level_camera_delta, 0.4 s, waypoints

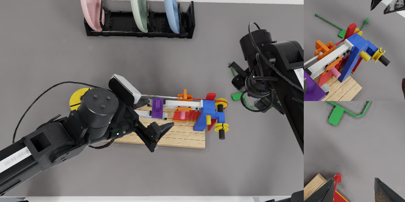R 291 648 319, 20 96 21, 65 3 -76, 37. L 38 583 238, 78 48 40, 58 -31 -76, 85. Camera 853, 4 91 42, 100 -4 0

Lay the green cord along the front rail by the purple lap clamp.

R533634590498553500501 L500500500500500500501
